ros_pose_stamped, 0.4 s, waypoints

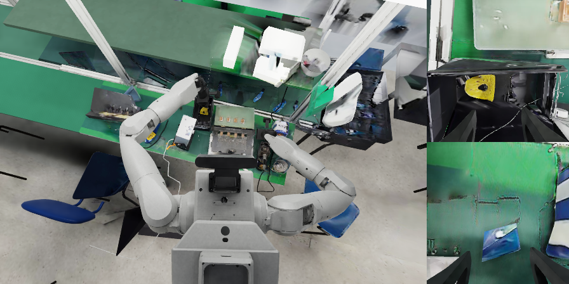R 499 -280 55, 40 0 -91, -6 -100 -3, 58. L 655 87 169, -14 -22 -97, -99 8 13, 43. Camera 8 28 1436, 30 1 -95, 1 -100 -1
right_pose: {position: {x: 0.4994, y: -0.2800, z: 0.0554}, orientation: {x: -0.978, y: 0.031, z: -0.207, w: 0.008}}
right_gripper: {position: 0.0576}
left_pose: {position: {x: 0.6553, y: 0.0873, z: 0.1692}, orientation: {x: 0.676, y: -0.725, z: 0.031, w: 0.128}}
left_gripper: {position: 0.0433}

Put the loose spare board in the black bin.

right_pose: {position: {x: 0.5048, y: -0.2824, z: 0.0476}, orientation: {x: -0.978, y: 0.034, z: -0.206, w: 0.006}}
right_gripper: {position: 0.0579}
left_gripper: {position: 0.0444}
